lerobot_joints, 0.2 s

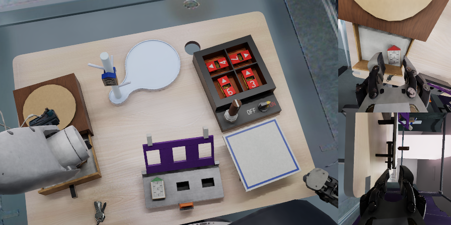R joints 27 50 -66 -91 -130 41 -59, 202 -349 63, 73 68 -7, 5 5 100, 24. L joints -23 -63 65 -111 -92 31 9, 385 241 69, 23 9 -97, 36 -93 0, 49. Camera 128 39 1029, 32 -7 -95, -21 -98 0
{"right_j1.pos": 27.3, "right_j2.pos": 50.0, "right_j3.pos": -66.0, "right_j4.pos": -91.2, "right_j5.pos": -130.0, "right_j6.pos": 40.8, "right_j7.pos": -58.6, "right_grip.pos": 19, "left_j1.pos": -23.2, "left_j2.pos": -62.7, "left_j3.pos": 64.8, "left_j4.pos": -110.7, "left_j5.pos": -92.5, "left_j6.pos": 31.0, "left_j7.pos": 8.7, "left_grip.pos": 39}

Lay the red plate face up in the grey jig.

{"right_j1.pos": 27.3, "right_j2.pos": 50.0, "right_j3.pos": -66.0, "right_j4.pos": -91.2, "right_j5.pos": -130.0, "right_j6.pos": 40.8, "right_j7.pos": -58.6, "right_grip.pos": 19, "left_j1.pos": -21.9, "left_j2.pos": -63.2, "left_j3.pos": 64.8, "left_j4.pos": -109.7, "left_j5.pos": -92.0, "left_j6.pos": 30.5, "left_j7.pos": 8.7, "left_grip.pos": 39}
